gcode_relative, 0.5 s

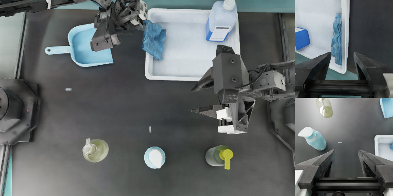R -16 -92 263, -1 69 -72, 100 2 0, 39. L 232 52 113, 0 -52 -86, 0 86 -52, 39. Camera -160 5 803, 26 1 -97, 2 -100 -1

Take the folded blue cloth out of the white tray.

T1 G91 G1 X-0.2 Y0.2 Z0.5 A0.0 B0.0 C0.0 S38.2
T2 G91 G1 X0.0 Y0.0 Z0.0 A0.0 B0.0 C0.0 S37.7
